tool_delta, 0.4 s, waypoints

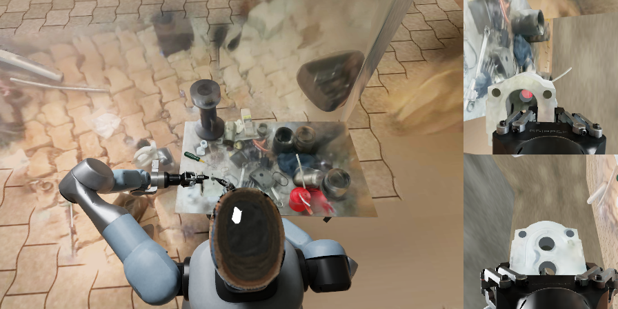R -108 1149 541, -84 -24 48, -28 96 -2, 100. L -122 1108 541, 95 27 15, 28 -96 1, 24. Camera 1370, -1 86 51, 100 2 0

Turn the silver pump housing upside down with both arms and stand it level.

R505494499473484480459 L501509494465516499476
